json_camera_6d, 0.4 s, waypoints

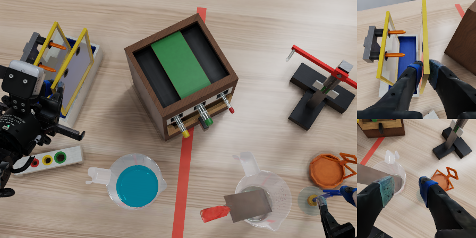R 210 105 596, -30 -50 82, 92 -38 10, 28. L -191 -53 693, 29 -60 75, 93 35 -8, 5. Camera 818, 0 -29 -96
{"right": {"position": [0.210, 0.105, 0.596], "rotation": [-0.256, -0.782, -0.569, 0.920, -0.377, 0.104], "gripper": 0.028}, "left": {"position": [-0.191, -0.053, 0.693], "rotation": [0.217, -0.723, -0.656, 0.933, 0.350, -0.077], "gripper": 0.005}}

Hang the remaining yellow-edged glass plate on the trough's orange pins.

{"right": {"position": [0.210, 0.105, 0.596], "rotation": [-0.256, -0.782, -0.569, 0.920, -0.377, 0.105], "gripper": 0.028}, "left": {"position": [-0.199, -0.054, 0.705], "rotation": [0.195, -0.725, -0.660, 0.941, 0.328, -0.082], "gripper": 0.000}}
